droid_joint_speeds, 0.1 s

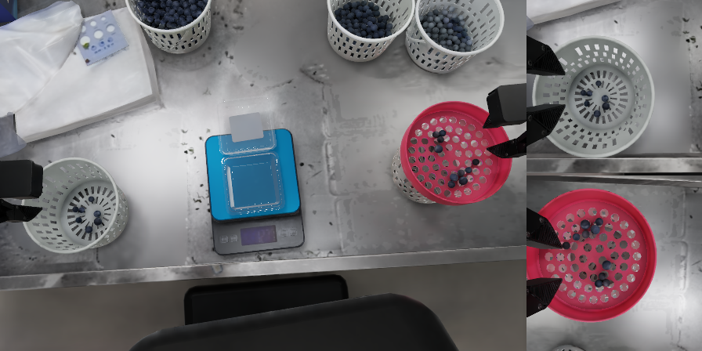R joints 15 -75 -5 -119 10 23 76, 352 -401 220, 6 10 -99, 100 3 7, 33. L joints 32 67 16 -126 -19 25 -75, 307 387 184, 7 -10 -99, -100 2 -7, 33. Camera 158 2 919, 21 -1 -98, -7 -100 0

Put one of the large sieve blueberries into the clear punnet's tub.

[-0.88, 0.05, 0.90, 0.18, 0.38, -0.33, 0.40, 0.69, -0.21, 0.34, -0.42, 0.08, -0.04, -0.17, 0.02, 0.69]
